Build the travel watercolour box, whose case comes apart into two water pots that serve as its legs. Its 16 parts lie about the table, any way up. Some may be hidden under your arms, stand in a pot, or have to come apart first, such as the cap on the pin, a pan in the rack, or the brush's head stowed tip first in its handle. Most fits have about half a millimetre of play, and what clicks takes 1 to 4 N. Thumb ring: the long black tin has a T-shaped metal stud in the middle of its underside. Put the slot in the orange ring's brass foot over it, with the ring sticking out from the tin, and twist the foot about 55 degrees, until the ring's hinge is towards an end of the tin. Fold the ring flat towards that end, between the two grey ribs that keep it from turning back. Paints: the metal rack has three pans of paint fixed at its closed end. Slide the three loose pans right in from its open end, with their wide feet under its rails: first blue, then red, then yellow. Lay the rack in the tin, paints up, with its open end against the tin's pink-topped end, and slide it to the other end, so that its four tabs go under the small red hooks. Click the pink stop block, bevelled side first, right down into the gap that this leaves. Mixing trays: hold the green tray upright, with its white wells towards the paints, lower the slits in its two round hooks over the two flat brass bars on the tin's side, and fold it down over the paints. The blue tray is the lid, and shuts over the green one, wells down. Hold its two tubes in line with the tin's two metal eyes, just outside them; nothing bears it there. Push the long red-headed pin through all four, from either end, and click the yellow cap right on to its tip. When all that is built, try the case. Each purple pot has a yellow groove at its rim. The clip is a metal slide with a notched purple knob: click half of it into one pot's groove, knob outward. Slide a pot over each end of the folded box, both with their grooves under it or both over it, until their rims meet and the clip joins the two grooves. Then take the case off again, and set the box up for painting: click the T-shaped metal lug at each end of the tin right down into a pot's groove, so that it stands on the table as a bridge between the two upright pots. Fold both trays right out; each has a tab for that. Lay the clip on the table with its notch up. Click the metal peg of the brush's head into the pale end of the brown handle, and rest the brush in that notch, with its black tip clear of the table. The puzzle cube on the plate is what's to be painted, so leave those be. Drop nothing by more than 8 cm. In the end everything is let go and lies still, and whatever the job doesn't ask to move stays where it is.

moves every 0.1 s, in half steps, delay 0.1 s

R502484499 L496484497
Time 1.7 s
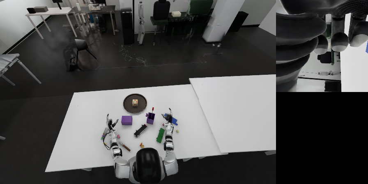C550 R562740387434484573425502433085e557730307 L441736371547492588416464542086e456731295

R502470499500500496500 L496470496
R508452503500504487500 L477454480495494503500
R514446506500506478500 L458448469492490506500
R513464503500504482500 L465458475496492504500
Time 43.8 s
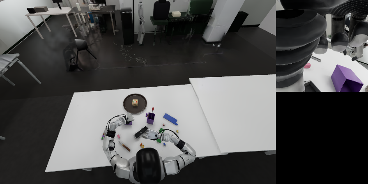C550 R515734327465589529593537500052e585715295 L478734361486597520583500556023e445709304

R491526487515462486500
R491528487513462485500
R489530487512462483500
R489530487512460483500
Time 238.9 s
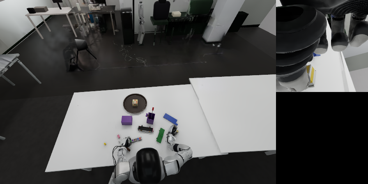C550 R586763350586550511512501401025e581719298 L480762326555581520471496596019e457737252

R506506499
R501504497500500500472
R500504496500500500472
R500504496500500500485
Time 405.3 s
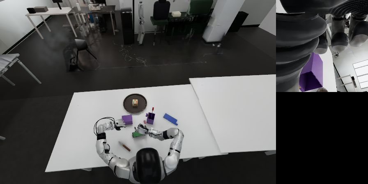C550 R503740353488553584599504512076e562695320 L463736346501600503588498547033e438705298

R505534578486516494500
R508524556489514496500
R508522547492512497500 L501496502
R505524542493510499500 L501496502
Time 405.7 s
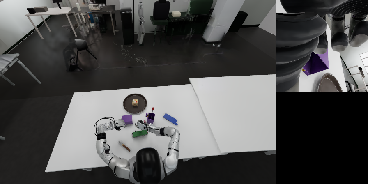C550 R503746363496560580600499506076e557697321 L463736346501600503588498548033e438705298

R503526541493508499500
R506520539496510500500
R504514531496508502500 Le496490497
R503512525498506501500 Le496490497
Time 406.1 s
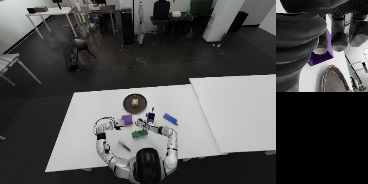C550 R503751368499563578600497503076e554700322 L463735346502600504588497548033e438705298

R504510521499506503500
R503510519499506503500 L504502498
R503510519499506503500
R503508519
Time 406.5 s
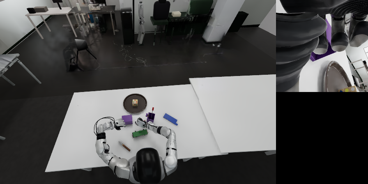C550 R503754371500563577600497502076e552703322 L463735346502600504588497548033e438704298

R504506516
R504502513
R503500510
R502498508
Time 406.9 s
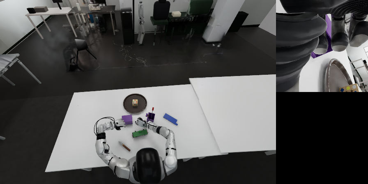C550 R503755372501563577600497502076e550705322 L463735346502600503588497548033e438704297

R501498506
R503498505
R500498504
R500498504
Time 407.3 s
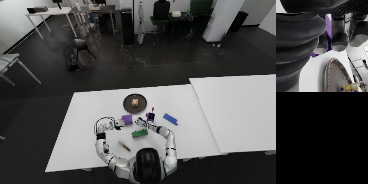C550 R503755373501564577600497501076e550705322 L463735346502600503588497548033e438704297

R502498504
hold
hold
hold
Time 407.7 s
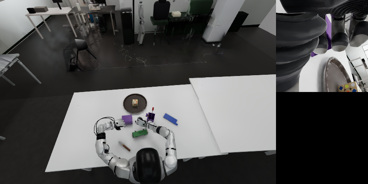C550 R503755373501563577600498500076e550705322 L463735346502600503588497548033e438704297

R501506497
R503512496
R501516497
R500514500
R501510502
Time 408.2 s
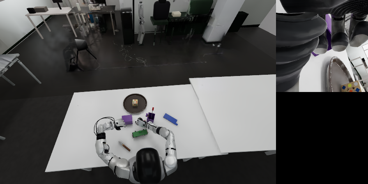C550 R503757372501564577600499500076e550707321 L463735346502600503588497548033e438704297

R503508501
R500506500
R500504500
R496502497
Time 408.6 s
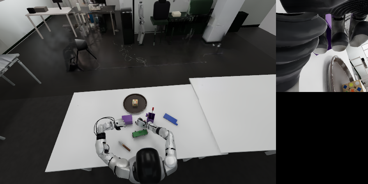C550 R503758373501564577600499499076e549708321 L463735346502600503588497548033e438704297

R493502495
R486502489
R479500486
R476502483
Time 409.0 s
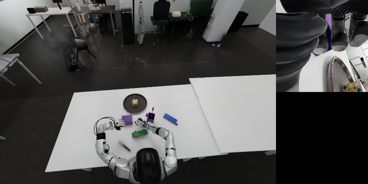C550 R502758372502564577600499498076e549708321 L463735346502600503588497548034e438704297

R471502483
R471502483
R471504481
R472502480
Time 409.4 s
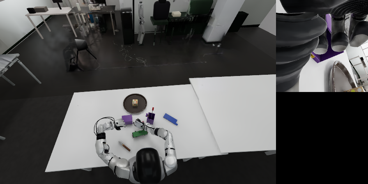C550 R498758370502564577600499498076e547708321 L463735346502600503588497548034e438704297

R472502480
R472502480
R473502482
R477500485
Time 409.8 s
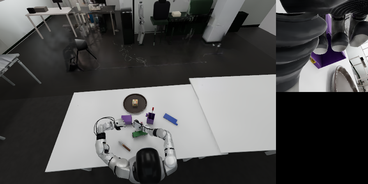C550 R494758368502563577600499497076e545708321 L463735346502600503588497548034e438704297

R481500485
R485488487
R488478490
R491466495
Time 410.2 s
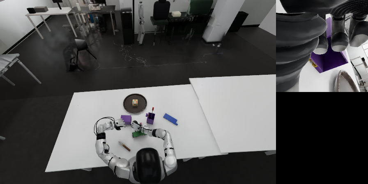C550 R492757366502564577600499498076e544707321 L463735346502600503588497548034e438704297

R495460498
R495472498
R496488496
R496496497
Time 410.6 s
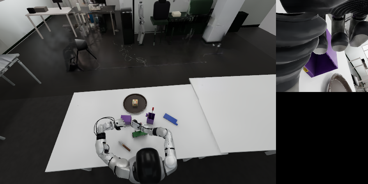C550 R491753365502564577600498499076e545703322 L463735346502600503588497548034e438704297

R497494499
R498494501
R498494501
R498496501
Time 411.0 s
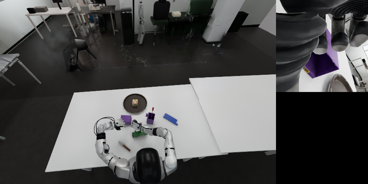C550 R491752365502564577600498499076e545703322 L463735346502600503588497548034e438704297

hold
hold
hold
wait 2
R508486498
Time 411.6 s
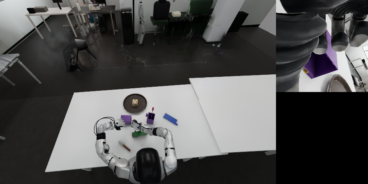C550 R491752365502564577600498500076e546703322 L463735346502600503588497548034e438704297

R516474496
R520468490496500502500
R516468483
R507468470487508502467
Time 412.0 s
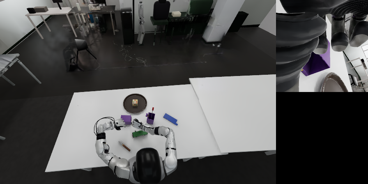C550 R494747365502564577600498499076e549699323 L463735346502600503588497548034e438704297

R500468455481516503467
R497470448471524505487
R499472449468528507500
R499476453466530508500
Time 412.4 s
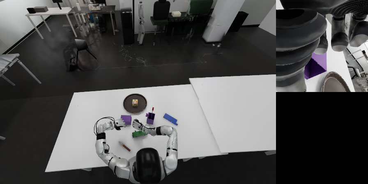C550 R495741359509571570599499489046e552693322 L463735346502600503588497548034e438704297

R502480459464530509500
R503484465464530509500
R505486469465532506500
R505488473465532506500
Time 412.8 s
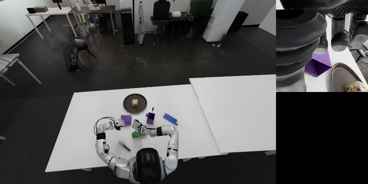C550 R496737352517584552596498471046e553689322 L463735346502600503588497548034e438704297

R506490477466532508500
R507494479466530508500
R509496482466530508500
R510498484465532506500
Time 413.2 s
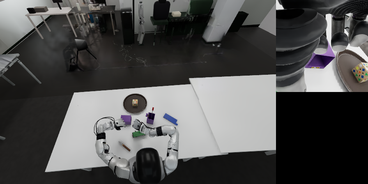C550 R497735349522592532589495455046e553689322 L463735346502600503588497548034e438704297

R510500484465532506500
R512504488463532507500e505518502
R513506489464532509500e505520502
R512506492466532508500
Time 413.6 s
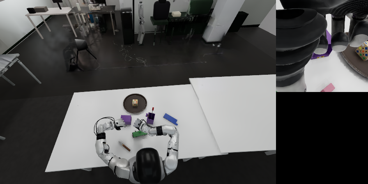C550 R499735346523597508579486441046e554689322 L463735346502600503588497548034e438704297

R513506494466532508500
R515510495466532508500
R515512495465532506500
R519514497465532506500
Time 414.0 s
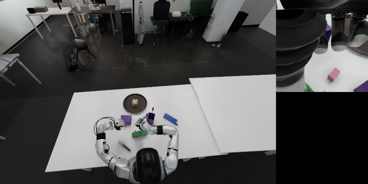C550 R502735346519597486568477430046e554691322 L463735346502600503588497548034e438704297

R519516497465532506500
R520518499466530508500
R521520501466530508500
R522524505466530508500
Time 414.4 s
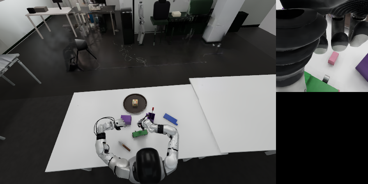C550 R505738346511593465555465424046e555694322 L463735346502600503588497548034e438704297

R525526505465530506500
R529530508465530506500
R530534512466530508500
R521524507477520507500
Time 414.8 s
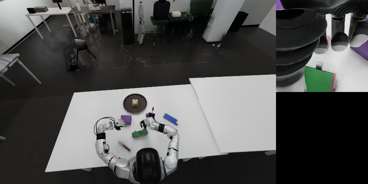C550 R510743347500584446542451424046e556697322 L463735346502600503588497548034e438704297

R519518506482514504500
R521514505484512504500
R523516506484512504500
R518514505487510504500
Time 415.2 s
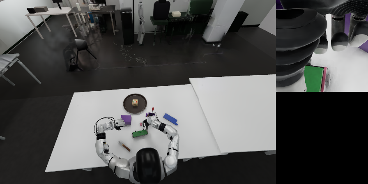C550 R514746350493578438535444425046e557699321 L463735346502600503588497548034e438704297

R512510501491506504500
R505512497495504503500
R504516496
R504520496
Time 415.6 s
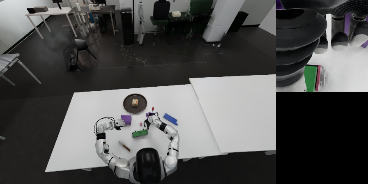C550 R516747350490576436534442426046e558700321 L463735346502600503588497548034e438704297

R505522497496502502500
R505518497
R503512496
R500508496
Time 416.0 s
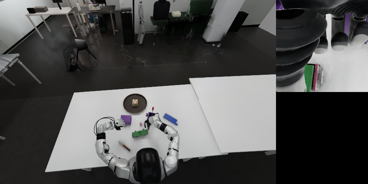C550 R517749350489576435533442426046e558702321 L463735346502600503588497548034e438704297

R500508496
R500508496
R500508496
R500504496
hold
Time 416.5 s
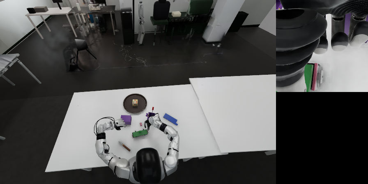C550 R517750350489575435533441426046e558702321 L463735346502600503588497548034e438704297

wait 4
R496510497
R492518493
R494518492
R499514494
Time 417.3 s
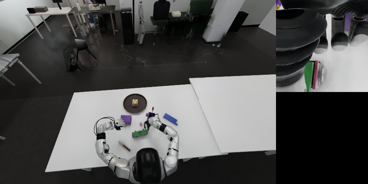C550 R516752349489575435533441427046e558703321 L463735346502600503588497548034e438704297

R503510492
R505506491
R504502489
R502500490
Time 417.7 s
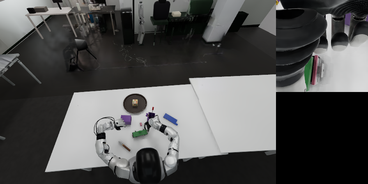C550 R517754348489575435533441426046e559704320 L463735346502600503588497548034e438704297

R500496491
R501490493
R501484493
R499480494
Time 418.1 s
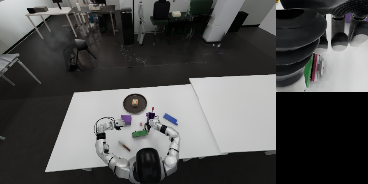C550 R517753346489575435533441426046e560704320 L463735346502600503588497548034e438704297

R499474494
R499470494
R499470489
R497470486
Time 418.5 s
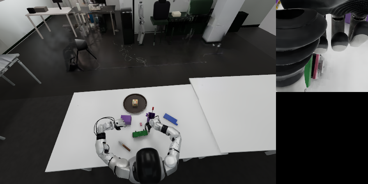C550 R518750345489575434532440427046e562702319 L463735346502600503588497548034e438704297

R500472482
R499474480
R501478479
R499480480
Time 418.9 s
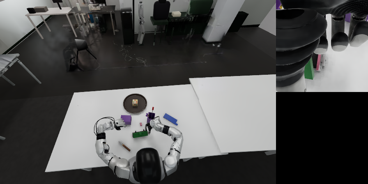C550 R519747341489574434532440427046e564700319 L463735346502600503588497548034e438704297

R499484485
R498488487
R497480499
R496472511
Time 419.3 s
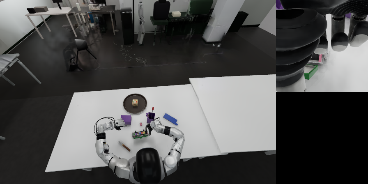C550 R519745338489574434532440427046e566699318 L463735346502600503588497548034e438704297

R497462517
R501458520
R500470513
R500482509
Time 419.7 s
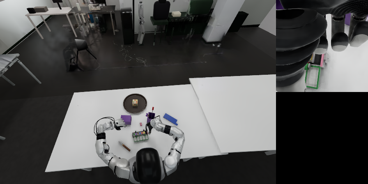C550 R519740340490575434533440427046e566696318 L463735346502600503588497548034e438704297

R498490505
R498492505
R496492506
R498492505
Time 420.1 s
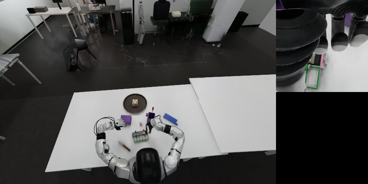C550 R519739340490574434533440427046e566696318 L463735346502600503588497548034e438704297

R497494504
R498496501
hold
hold
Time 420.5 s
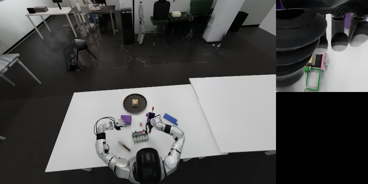C550 R519739341489575435533441427046e566695318 L463735346502600503588497548034e438704297

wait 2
R500488500 L521508507506504504507
R503476501498500501500 L542516513512508505507
R513466500 L562522521521514510500
R522464500 L571520523525516510500
R522470500 L564516522525514510500
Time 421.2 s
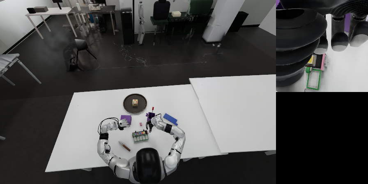C550 R521734341489575435533441426046e567693318 L471739348499599510591497542037e439707298

R527474500 L563518523525512510500
R536476500 L566520525525514510500
R538478501 L568522524526514512500
R531482500 L564530526524514513500
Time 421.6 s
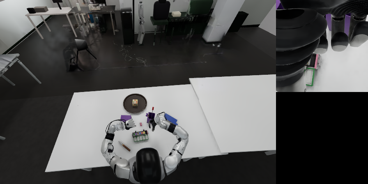C550 R526729341488575434533440427046e571690315 L483742352496597525594496533037e444713301

R525486501 L566532530524514513500
R523488502 L564536531524514513500
R514492502 L540524523519508511500
R505496502 L529526523516506510500
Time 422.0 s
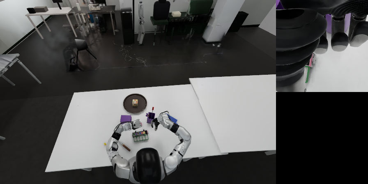C550 R531726342489574434533440427046e573689313 L495748356493592538597497524037e450717304

L529528523512506507500
L530530525512506507500
L522526522510506506500
L520520517510504506500
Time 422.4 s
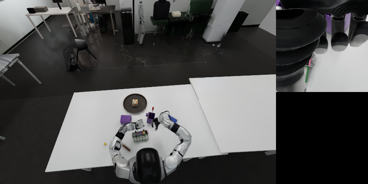C550 R531726342489574434533440427046e574688313 L501753359492589544598499520037e455718306

L514518515507504505500
L509514513506502504500
L506514513
L507514510
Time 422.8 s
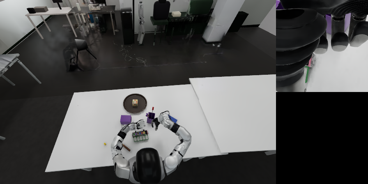C550 R531726342489574434533440427046e574688313 L503756361491588547598500519037e458718307

L507512510504504503500
L508512512505504502500
L506508508
L504504504
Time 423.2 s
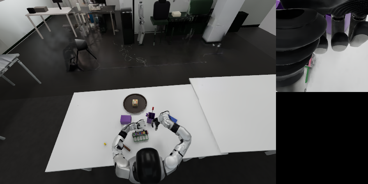C550 R531726342489574434533440427046e574688313 L503758363491588547598500518037e459718308

L505498502
L505498502
L505498502
L505498502
hold
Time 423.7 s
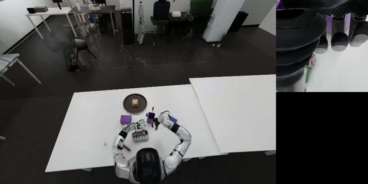C550 R531726342489574434533440427046e574688313 L503759363491587548598500518037e460719308

hold
hold
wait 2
L499512507
L498522514
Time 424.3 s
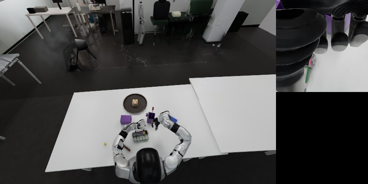C550 R531726342489574434533440427046e574688313 L504759363491587549599500517037e460718309

L496520511
L492522511
L494520510
L495518507
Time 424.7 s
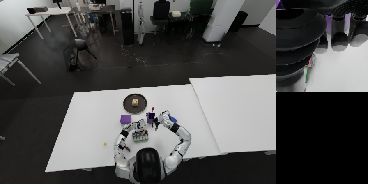C550 R531726342489574434533440427046e574688313 L504762365492587549599500517037e463718310

L493512504
L496506502
L498502501498500501461
L500500500500500500461
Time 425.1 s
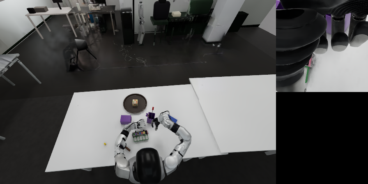C550 R531726342489574434533440427046e574688313 L503763366491587549599500517026e464718310

L499502498500500500487
L501502497500500500487
L499502498498500501487
L497494499
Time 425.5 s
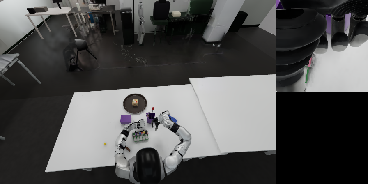C550 R531726342489574434533440427046e574688313 L504763366492587549599500517015e464718310

L497488499
L500480500
L504472500
L505478502
